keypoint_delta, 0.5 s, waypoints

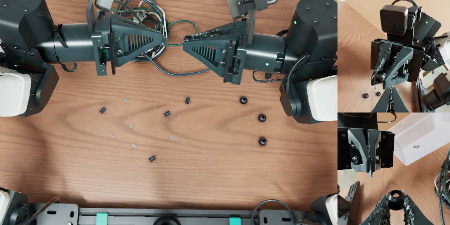R 30 510 283, -97 7 21, 22 51 83, 14. L -27 482 279, 99 6 10, 11 -61 -79, 2. Camera 685, -1 95 32, 100 1 0

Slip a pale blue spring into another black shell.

R469491494500497470490494457 L505492503500500495502494489
